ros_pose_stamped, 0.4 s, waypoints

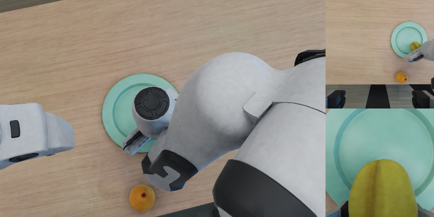R 391 21 63, 2 0 -100, 51 -86 1, 51. L 326 249 417, -3 -1 -100, 0 -100 1, 78. Camera 221 38 913, 25 -6 -97, -23 -97 0
right_pose: {position: {x: 0.3913, y: 0.0205, z: 0.0634}, orientation: {x: 0.965, y: 0.263, z: 0.010, w: 0.004}}
right_gripper: {position: 0.0513}
left_pose: {position: {x: 0.3262, y: 0.2491, z: 0.4169}, orientation: {x: 1.000, y: 0.001, z: -0.013, w: 0.005}}
left_gripper: {position: 0.0776}

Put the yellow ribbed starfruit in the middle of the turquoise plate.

right_pose: {position: {x: 0.4358, y: 0.0362, z: 0.0802}, orientation: {x: 0.965, y: 0.263, z: 0.004, w: 0.001}}
right_gripper: {position: 0.0457}
